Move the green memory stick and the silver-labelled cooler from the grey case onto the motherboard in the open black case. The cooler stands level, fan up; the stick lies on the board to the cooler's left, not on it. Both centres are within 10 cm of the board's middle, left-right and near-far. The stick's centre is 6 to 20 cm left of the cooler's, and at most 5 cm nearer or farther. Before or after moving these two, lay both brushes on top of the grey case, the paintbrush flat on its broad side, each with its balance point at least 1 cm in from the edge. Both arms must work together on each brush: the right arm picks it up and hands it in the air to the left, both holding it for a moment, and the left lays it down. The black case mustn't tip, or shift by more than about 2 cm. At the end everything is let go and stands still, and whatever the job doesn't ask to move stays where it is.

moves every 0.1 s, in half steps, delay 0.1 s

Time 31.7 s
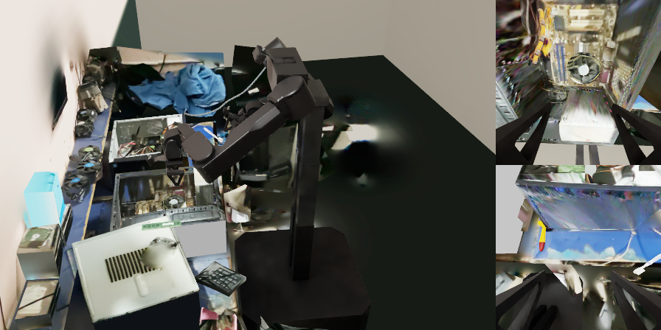C534 R475790735431572490486501599099e584755760 L429781642500600500484500599098e467718584

L507448362500498504488
L506464358502498504492e573438392
L505468362504498504488e576438403
L496460355497498510492
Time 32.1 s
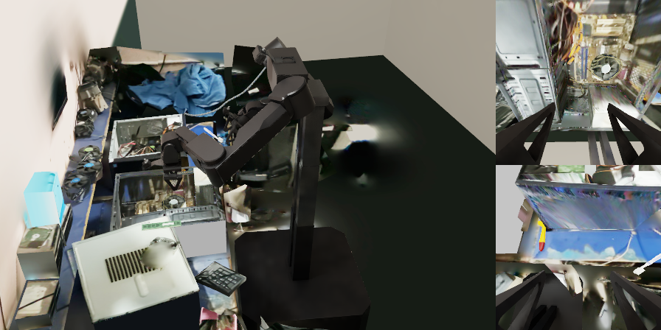C534 R475790735431572490486501599099e584755760 L431772618500600502484498599083e477706565

L504470356500498504488
L504474358502496502493
L496470351499492506488
L493464347499492506492
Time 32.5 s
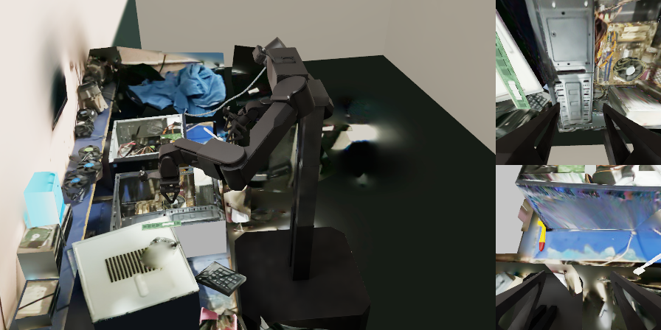C534 R475790735431572490486501599099e584755760 L432769591497600502488497599068e492698551

L495478361502492504490
L494494377501490506495
L496520419500492504500
L496540455500494500500
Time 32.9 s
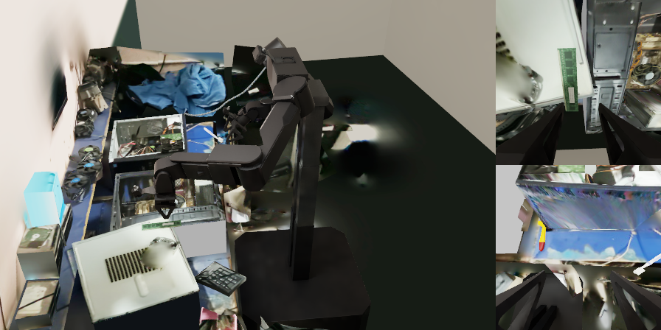C534 R475790735431572490486501599099e584755760 L431767567494600503485497599056e503694545

L504536484
L504516498
L502500504
L502498504
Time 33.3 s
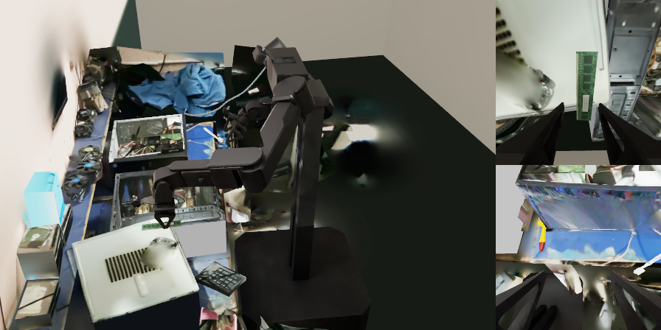C534 R475790735431572490486501599099e584755760 L431771562494600502483497599056e504695545

L502498504
L502498504
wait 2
L500504504
L499510506
